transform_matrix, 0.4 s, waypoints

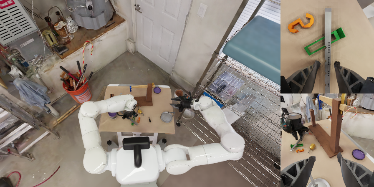R 431 -271 237, 38 76 -53, 89 -45 -1, 39. L 391 63 33, -9 4 -99, -75 65 10, 32. Camera -99 3 1283, 50 -3 -86, -3 -100 2
right matrix: 0.244 0.892 0.380 0.431 0.470 -0.451 0.759 -0.271 0.848 -0.007 -0.529 0.237; gripper: 0.039
left matrix: -0.653 -0.752 -0.091 0.391 -0.757 0.653 0.043 0.063 0.027 0.097 -0.995 0.033; gripper: 0.032

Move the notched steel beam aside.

right matrix: 0.244 0.892 0.380 0.431 0.470 -0.452 0.759 -0.271 0.848 -0.007 -0.529 0.237; gripper: 0.040
left matrix: -0.654 -0.751 -0.089 0.391 -0.756 0.654 0.042 0.063 0.027 0.095 -0.995 0.016; gripper: 0.031
